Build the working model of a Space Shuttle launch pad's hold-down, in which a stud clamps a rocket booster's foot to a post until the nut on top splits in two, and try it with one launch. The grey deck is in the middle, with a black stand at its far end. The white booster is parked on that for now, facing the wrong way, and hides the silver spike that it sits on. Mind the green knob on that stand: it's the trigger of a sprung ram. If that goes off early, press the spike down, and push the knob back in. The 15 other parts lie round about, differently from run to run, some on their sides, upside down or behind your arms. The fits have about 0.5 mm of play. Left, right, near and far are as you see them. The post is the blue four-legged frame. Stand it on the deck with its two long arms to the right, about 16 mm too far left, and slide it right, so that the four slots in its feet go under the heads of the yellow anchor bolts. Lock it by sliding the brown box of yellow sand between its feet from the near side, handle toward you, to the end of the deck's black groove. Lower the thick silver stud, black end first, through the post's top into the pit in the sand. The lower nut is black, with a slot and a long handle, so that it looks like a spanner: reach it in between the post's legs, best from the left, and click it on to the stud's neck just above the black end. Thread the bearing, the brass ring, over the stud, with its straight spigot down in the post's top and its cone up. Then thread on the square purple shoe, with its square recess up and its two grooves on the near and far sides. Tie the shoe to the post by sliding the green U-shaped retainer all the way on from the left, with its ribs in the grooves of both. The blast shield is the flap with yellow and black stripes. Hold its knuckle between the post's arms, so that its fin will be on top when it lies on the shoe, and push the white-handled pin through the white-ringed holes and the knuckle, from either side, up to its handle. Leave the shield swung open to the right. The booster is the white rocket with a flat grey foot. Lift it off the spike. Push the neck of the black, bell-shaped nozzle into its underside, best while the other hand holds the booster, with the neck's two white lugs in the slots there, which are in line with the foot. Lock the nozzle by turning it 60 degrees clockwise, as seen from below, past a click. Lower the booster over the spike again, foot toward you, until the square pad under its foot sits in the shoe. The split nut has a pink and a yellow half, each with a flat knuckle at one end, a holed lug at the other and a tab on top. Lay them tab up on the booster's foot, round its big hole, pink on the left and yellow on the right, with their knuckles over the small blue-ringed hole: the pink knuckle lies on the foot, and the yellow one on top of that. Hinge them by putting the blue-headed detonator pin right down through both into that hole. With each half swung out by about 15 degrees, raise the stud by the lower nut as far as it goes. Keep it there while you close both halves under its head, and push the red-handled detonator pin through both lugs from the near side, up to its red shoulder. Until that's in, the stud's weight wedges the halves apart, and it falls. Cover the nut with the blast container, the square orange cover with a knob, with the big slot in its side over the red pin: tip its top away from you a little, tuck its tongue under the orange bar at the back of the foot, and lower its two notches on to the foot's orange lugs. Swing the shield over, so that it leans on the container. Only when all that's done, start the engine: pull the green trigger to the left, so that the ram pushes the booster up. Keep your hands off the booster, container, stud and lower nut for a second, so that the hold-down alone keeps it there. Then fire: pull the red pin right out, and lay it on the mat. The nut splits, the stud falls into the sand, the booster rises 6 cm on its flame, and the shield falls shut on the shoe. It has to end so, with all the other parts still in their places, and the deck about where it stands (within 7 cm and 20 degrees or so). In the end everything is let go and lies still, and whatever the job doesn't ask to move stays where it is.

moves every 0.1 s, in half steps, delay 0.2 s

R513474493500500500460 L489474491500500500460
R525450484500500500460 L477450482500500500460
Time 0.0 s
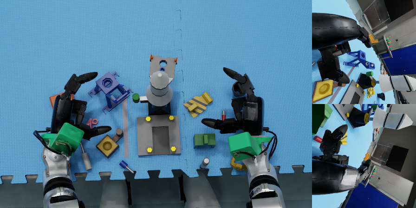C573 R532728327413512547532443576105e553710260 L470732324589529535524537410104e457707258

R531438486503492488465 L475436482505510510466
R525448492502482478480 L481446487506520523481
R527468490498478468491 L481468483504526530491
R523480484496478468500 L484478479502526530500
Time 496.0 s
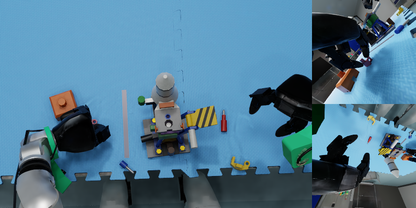C573 R554712307467593482422484561055e585679256 L460751316507576564400503507014e450696263

L498504498
L498504496
L498502496
hold
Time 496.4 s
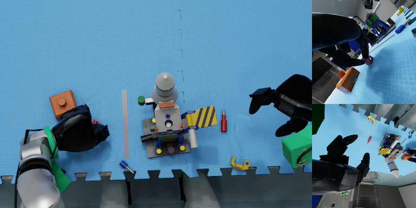C573 R554712307467593482422484561055e585679256 L460750316507576565400503507008e450696264

hold
hold
hold
hold
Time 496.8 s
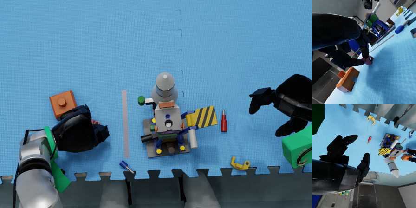C573 R554712307467593482422484561055e585679256 L460750315507576564400502508008e449696263

hold
L500486500
L500470500
L508460501
L520456501498502494497
L516470501498502494497
L514482503500502494497
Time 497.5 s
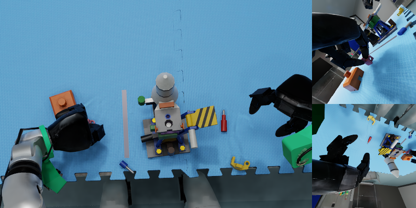C573 R554712307467593482422484561055e585679256 L458746315504577564400500507008e443693261

L512492507
L508492507
L506492506
L506492504
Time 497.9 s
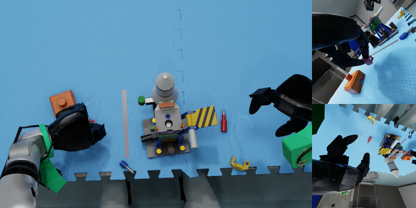C573 R554712307467593482422484561055e585679256 L459744315506577563400501508008e441691260

L504492506
L504492506
L504492506
L504492506
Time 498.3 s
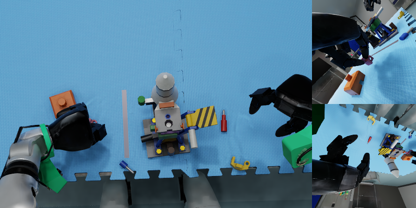C573 R554712307467593482422484561055e585679256 L459744315506577563400501508008e441691260

L504492506
L504492506
L506492504
L506492504
L506492506
L504494506
L502494506
L504494504
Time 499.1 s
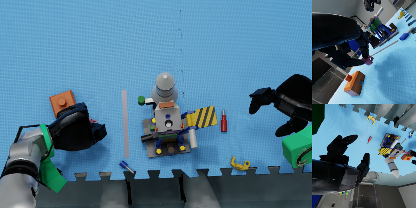C573 R554712307467593482422484561055e585679256 L459744315506577563400501508008e441691260

L504492504
L504492504
L522470504502498498508
L542448503
L574426500502498494500
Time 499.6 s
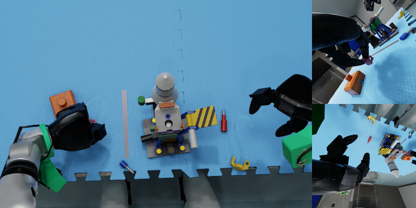C573 R554712307467593482422484561055e585679256 L459744315505577563400501508008e441690259

L595420495500498494500
L601414495502498494500
L603414494
L605416496502498496500
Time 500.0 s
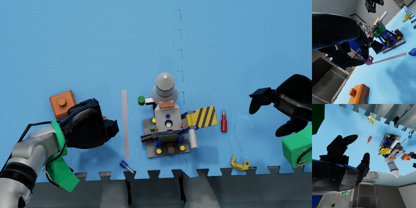C573 R554712307467593482422484561055e585679256 L468734314502577563400499505008e436685256

L603418496502496496500
L594428497504496496500
L582436498504496496500
L566450499504496496500
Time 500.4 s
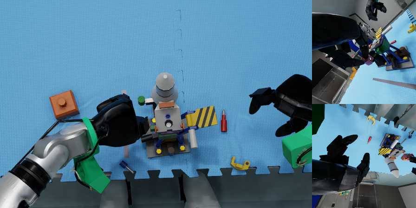C573 R554712307467593482422484561055e585679256 L485722313500578563400497503008e437683258

L552460500504496496500
L544466501504498496500
L540468503504498494500
L534470505504498494500
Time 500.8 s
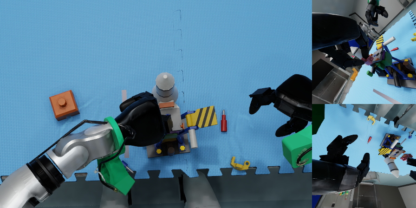C573 R554712307467593482422484561055e585679256 L496717312498577563400496501008e440684262

L528474504504500494500
L522482504504500494500
L518490503504500496500
L518496503504500496500
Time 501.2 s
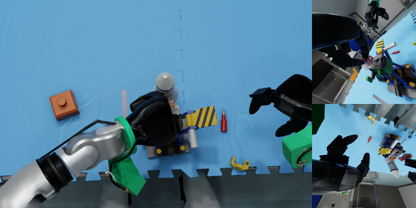C573 R554712307467593482422484561055e585679256 L500715312498577563400496500008e442685264

L516500503
L514500505
L510496505
L508492505
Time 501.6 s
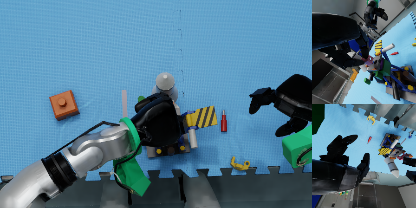C573 R554712307467593482422484561055e585679256 L502716311498578563400497500008e443686264

L506488504504500496500
L506488504504500496500
L506488504504500496500
L508486505504500496500
L508486505504500496500
L508486505504502496500
L508486505504502496500
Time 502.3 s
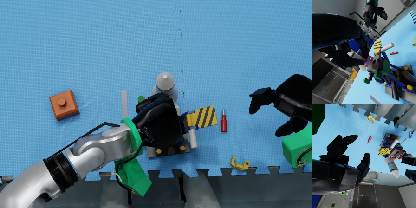C573 R554712307467593482422484561055e585679256 L502717311497578563400497500008e444686264

L508486505504502496500
L508486503504502496500
L508486503506502496500
L508486503506502496500
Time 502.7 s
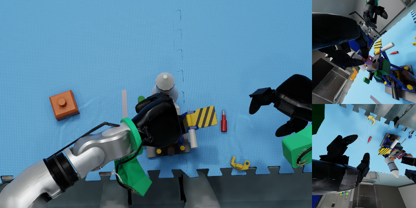C573 R554712307467593482422484561055e585679256 L502717311497578563400497499008e444686264

L508490503506500496500
L508496505506498496500
L508498505506496496500
L508500505506496496500
L508500505506494496500
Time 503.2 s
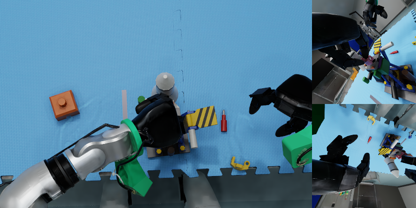C573 R554712307467593482422484561055e585679256 L502718311496577563400497498008e444687264

L508500505506494496500
L508494505506496496500
L508490505506500496500
L508488503504502496500
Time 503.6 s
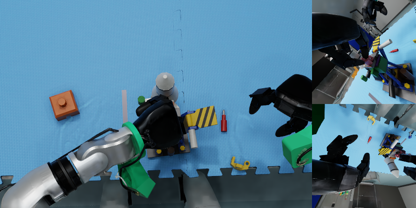C573 R554712307467593482422484561055e585679256 L502720312494577564400497495008e444689264

L508486503
L508488503
L508488503
L508486503
L508488503
L508488503
L508486503
L508488503
L508488503
L508486503
L508486503
L510486503
L510486503
L510486503
L508486503
L508486503
L506486502
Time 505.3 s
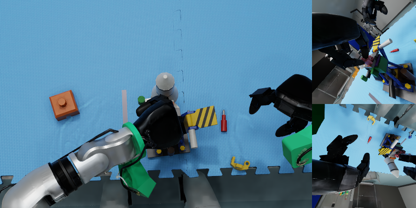C573 R554712307467593482422484561055e585679256 L502721312494577564400497494008e444689264

L506488504
L506488504
L506488504
L506488504
L504488502
L504488502
L506488502
L506488504
L506488504
L504490504
L504492504
L506492504
L504494504
L504494504
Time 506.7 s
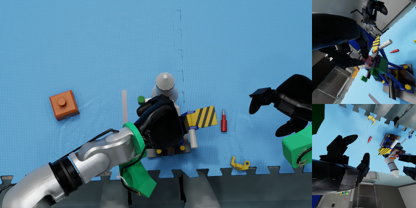C573 R554712307467593482422484561055e585679256 L503720312494577564400497494008e444689264

L504494502
L504494502
L504494502
L504494500
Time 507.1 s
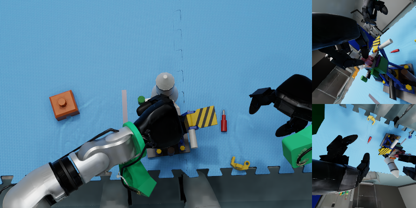C573 R554712307467593482422484561055e585679256 L503721312494576564400497494008e445689264

L506494500
L506492500
L504492500
L504494500
L504492500
L504494502
L504494502
L504494500
L504494500
L504492500
L504492500502500498525
L504494500502500498525
L504494502502500498517
L504492502502500498512
L504492502502500498509
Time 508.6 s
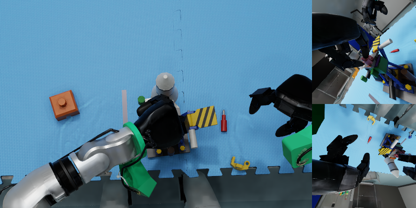C573 R554712307467593482422484561055e585679256 L503721312494576564400497494016e445689264

L504492502502500498507
L506492502502500498506
L504492502502500498506
L504492502502500498506
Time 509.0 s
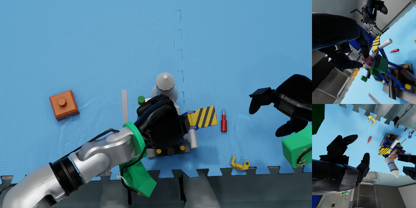C573 R554712307467593482422484561055e585679256 L503721312494577564400497494021e445689264

L502492502502500498505
L502492504502500498505
L504486502504500496505
L502484502504500496505
L504484502504500498505
L502488504502500498505
L504490504502500498505
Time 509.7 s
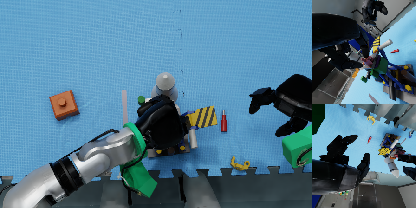C573 R554712307467593482422484561055e585679256 L503720312494576564400497494022e445689264

L504490502502502496505
L504492502502502498505
L502492502502500498505
L502492502500500498505
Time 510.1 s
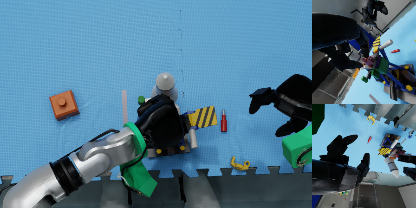C573 R554712307467593482422484561055e585679256 L503720312494576565400497494022e445689264

L502492502500500498505
L504492502502500498505
L502492502502500498505
L502492502502500498505
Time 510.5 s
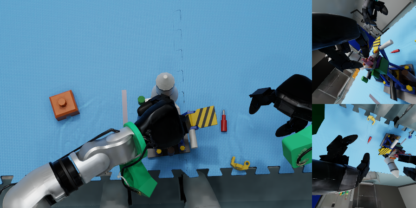C573 R554712307467593482422484561055e585679256 L503720312494576565400497494022e445689264

L502492504502500496505
L504492502502500496505
R499514492498516502470 L502462494502500498505
R497528484494530504470 L501434486502500498505
R497520488496524502478 L503442486
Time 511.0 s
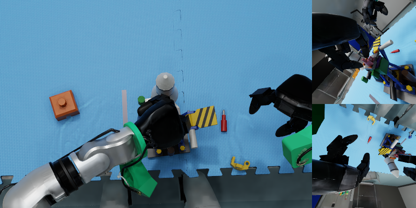C573 R554712307466593482423484562053e585679255 L503719312493576565400497494022e444689264

R488516493498526506491 L485470489489496489500
R493520489498532506500 L460488493475488482500
R495532482494540506500 L442492494468482478500
R493532483496540506500 L446492492468484474500
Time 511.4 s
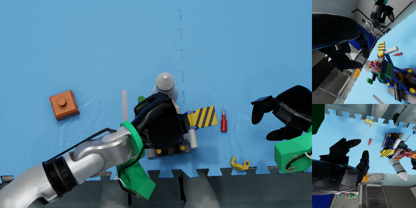C573 R554717304462591485435486574030e587677250 L500713310493578562400498491022e442686263

R493532483496542506500 L444490494468482474500
R495532482494542504500 L444490494468482474500
R494534479494542504500 L446490494468482474500
R496536480494542504500 L442490496468480474500
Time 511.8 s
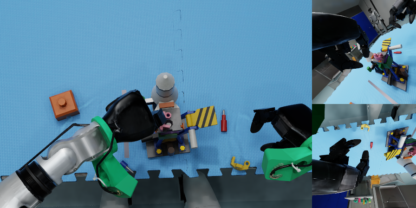C573 R554723301456590491456487589030e589675245 L489713309497590544403507479022e436683257

R498538476492542503500 L444490494466482473500
R498540476492540503500 L444490494466482473500
R496542474492540503500 L442490494468482474500
R496544472490540503500 L438490495468480474500
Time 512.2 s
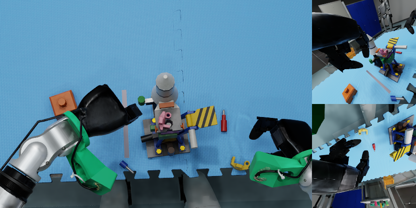C573 R553729298452588500481490598030e589676242 L478713307505597525407514465022e433680253

R498542470490540503500 L438490495468480474500
R498542472490540503500 L440490496468480474500
R500528478494526502500 L460492497479486482500
R499526480494522500500 L462490497481488485500
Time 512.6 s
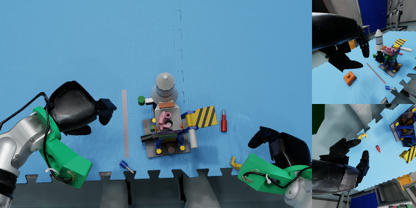C573 R553736294450586508506495600030e589681240 L467713306516599507415517451022e431678251

R499524482494520500500 L464490497483488485500
R497524482494522502500 L462490499483486483500e502510502
R497518484496514500500 L476492498489490487500
R495516490498508500500 L480486502493492487500
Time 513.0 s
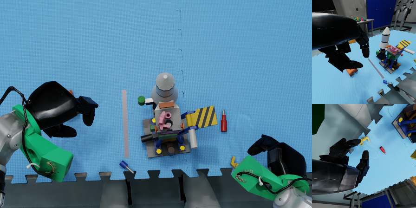C573 R553740291450586513522499598030e588686239 L460714305523597495420516442022e432678251

R492516493 L480486502493494489500
R492518493498502498500 L478488502493492489500
R492518493 L480488502495492490500
R492516493500500498500 L482490501495494490500
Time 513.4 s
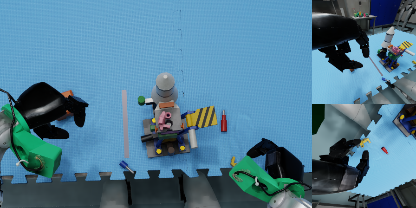C573 R552742290450585515528500596030e587689238 L457714304528595489423515438022e432680252

R492516495 L484490501495494492500
R492514495 L486490503497494492500
R492510495 L492490503498496494500
R494504496 L496492504
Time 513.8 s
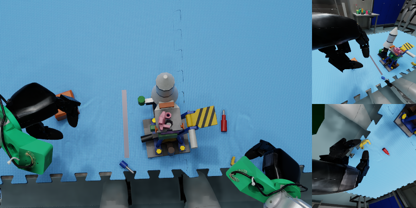C573 R551745290451586515530501595030e586691238 L454714304532593484426514434023e433680253

R494502496 L498492502
R494502496 L500492502
R494502496 L500492502
R494502496 L500492502
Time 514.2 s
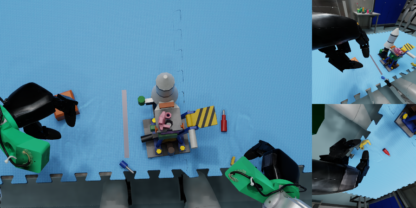C573 R551746290451586515531501595030e585692238 L453713304533593483427514433023e433681253

R494502496 L500492502
R494502496 L500492502
R496500496 L498492502
R496500496 L498492502
R496500496 L498494502
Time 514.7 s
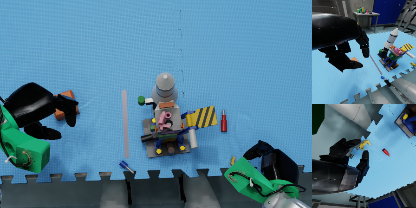C573 R551746290451586515530500596030e585692238 L453713304533593483427514433023e433681253

L498494502
L498494502
L498494502
L498494502
L498494502
L500494502
L500494502
L500496502
